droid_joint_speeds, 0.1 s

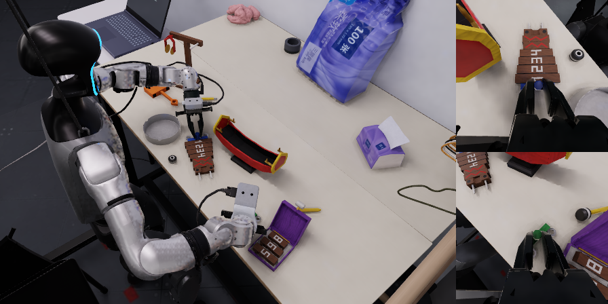R joints -6 -67 10 0 34 23 49, 281 -230 31, 44 54 -72, 77 -64 -1, 13. L joints -57 42 -53 41 -20 -14 -83, 297 87 32, -22 -65 -73, -95 32 0, 14. Camera -8 -657 851, 32 58 -75, 88 -48 0

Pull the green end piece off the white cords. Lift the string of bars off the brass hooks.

[0.00, 0.00, 0.00, -0.02, 0.00, 0.01, -0.01, 1.00, -0.01, 0.00, 0.00, 0.02, 0.00, -0.01, -0.01, 1.00]
